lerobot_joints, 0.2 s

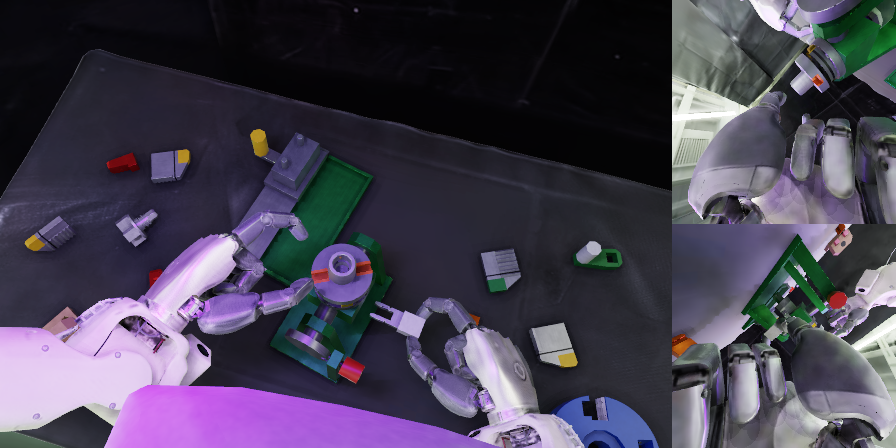R joints 31 -57 16 108 -89 -37 -10, 368 -58 72, 26 84 -47, -95 32 4, 19, tips -41 -81 196, -41 -110 199, -21 -75 99, -2 -79 92, 15 -87 82. L joints 81 -67 -31 123 -53 -55 7, 381 92 202, 34 -89 -31, 93 36 -1, 45, tips -51 70 199, -49 125 200, -20 75 102, 0 77 96, 19 83 84. Camera 187 3 796, 38 9 -92, 24 -97 0
{"right_j1.pos": 30.7, "right_j2.pos": -57.1, "right_j3.pos": 16.4, "right_j4.pos": 107.8, "right_j5.pos": -89.2, "right_j6.pos": -37.1, "right_j7.pos": -9.8, "right_grip.pos": 20, "right_thumb_x.pos": -41.5, "right_thumb_y.pos": -81.0, "right_thumb_z.pos": 196.2, "right_index_x.pos": -41.3, "right_index_y.pos": -110.4, "right_index_z.pos": 199.2, "right_middle_x.pos": -21.0, "right_middle_y.pos": -75.3, "right_middle_z.pos": 98.9, "right_ring_x.pos": -2.2, "right_ring_y.pos": -78.8, "right_ring_z.pos": 92.5, "right_little_x.pos": 14.8, "right_little_y.pos": -87.0, "right_little_z.pos": 81.6, "left_j1.pos": 80.9, "left_j2.pos": -67.3, "left_j3.pos": -31.4, "left_j4.pos": 123.1, "left_j5.pos": -53.4, "left_j6.pos": -55.1, "left_j7.pos": 6.9, "left_grip.pos": 47, "left_thumb_x.pos": -50.5, "left_thumb_y.pos": 70.4, "left_thumb_z.pos": 199.4, "left_index_x.pos": -48.9, "left_index_y.pos": 125.4, "left_index_z.pos": 200.4, "left_middle_x.pos": -19.7, "left_middle_y.pos": 74.7, "left_middle_z.pos": 102.0, "left_ring_x.pos": 0.4, "left_ring_y.pos": 76.6, "left_ring_z.pos": 95.6, "left_little_x.pos": 18.7, "left_little_y.pos": 83.1, "left_little_z.pos": 84.4}

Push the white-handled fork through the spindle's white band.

{"right_j1.pos": 30.7, "right_j2.pos": -57.1, "right_j3.pos": 16.4, "right_j4.pos": 107.8, "right_j5.pos": -89.3, "right_j6.pos": -37.1, "right_j7.pos": -9.8, "right_grip.pos": 0, "right_thumb_x.pos": -41.9, "right_thumb_y.pos": -80.1, "right_thumb_z.pos": 196.6, "right_index_x.pos": -41.1, "right_index_y.pos": -110.1, "right_index_z.pos": 199.1, "right_middle_x.pos": -21.0, "right_middle_y.pos": -75.3, "right_middle_z.pos": 98.9, "right_ring_x.pos": -2.2, "right_ring_y.pos": -78.8, "right_ring_z.pos": 92.5, "right_little_x.pos": 14.7, "right_little_y.pos": -87.1, "right_little_z.pos": 81.6, "left_j1.pos": 76.5, "left_j2.pos": -66.4, "left_j3.pos": -27.9, "left_j4.pos": 122.7, "left_j5.pos": -55.3, "left_j6.pos": -56.8, "left_j7.pos": 5.9, "left_grip.pos": 49, "left_thumb_x.pos": -50.1, "left_thumb_y.pos": 71.2, "left_thumb_z.pos": 199.2, "left_index_x.pos": -48.8, "left_index_y.pos": 125.4, "left_index_z.pos": 200.4, "left_middle_x.pos": -19.8, "left_middle_y.pos": 74.8, "left_middle_z.pos": 101.9, "left_ring_x.pos": 0.3, "left_ring_y.pos": 76.7, "left_ring_z.pos": 95.5, "left_little_x.pos": 18.7, "left_little_y.pos": 83.1, "left_little_z.pos": 84.4}
